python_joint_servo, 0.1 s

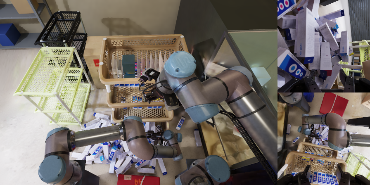R joints 119 -116 102 -91 -90 15, 254 -99 432, 25 12 -96, -26 97 6, 63. L joints 13 7 40 -79 -65 -70, 361 -89 -366, 25 84 -49, 21 44 87, 61. Camera -114 -22 1028, 56 0 -83, -1 -100 -1
right.servo_j([2.075, -2.027, 1.773, -1.586, -1.579, 0.260])
right.gripper.move(0.063)
left.servo_j([0.221, 0.121, 0.691, -1.371, -1.128, -1.223])
left.gripper.move(0.061)

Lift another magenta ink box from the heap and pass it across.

left.servo_j([0.222, 0.125, 0.690, -1.371, -1.129, -1.222])
